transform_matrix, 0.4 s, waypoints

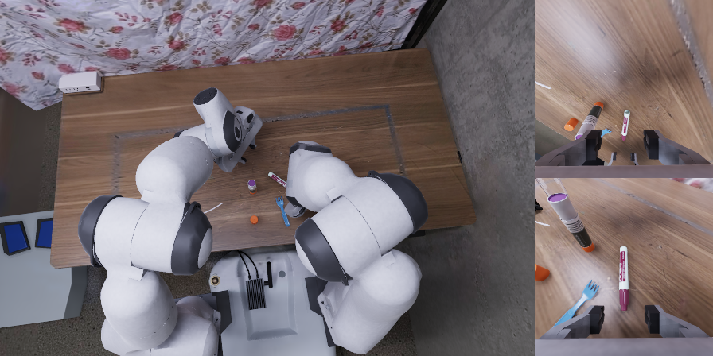R 358 -157 60, 31 31 -90, 70 -71 0, 44. L 486 -3 140, -26 -31 -91, 77 -64 0, 45. Camera 75 -7 1195, 29 -4 -96, -15 -99 0
right matrix: 0.639 0.704 0.311 0.358 0.632 -0.710 0.310 -0.157 0.439 -0.002 -0.899 0.060; gripper: 0.044
left matrix: 0.588 0.766 -0.261 0.486 0.700 -0.643 -0.310 -0.003 -0.405 -0.001 -0.914 0.140; gripper: 0.045

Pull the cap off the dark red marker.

right matrix: 0.636 0.707 0.308 0.361 0.636 -0.707 0.309 -0.155 0.436 0.000 -0.900 0.053; gripper: 0.040
left matrix: 0.592 0.762 -0.262 0.487 0.697 -0.647 -0.308 -0.004 -0.405 -0.001 -0.915 0.139
